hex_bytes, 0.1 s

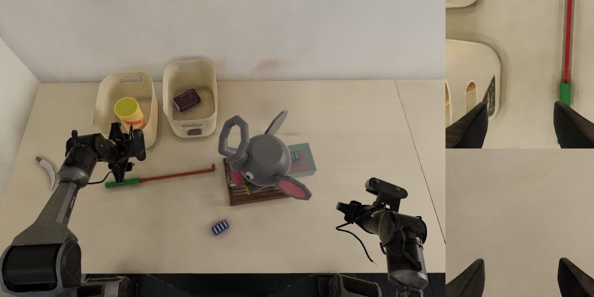R 352 754 156, 14 94 30, 92 0 -40, 57. L -282 760 336, 6 94 34, 12 33 -93, 53. Camera 915, -1 91 42, 100 1 0

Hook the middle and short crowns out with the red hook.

80080080080080080068475B84A83F7AA7EE7C8746
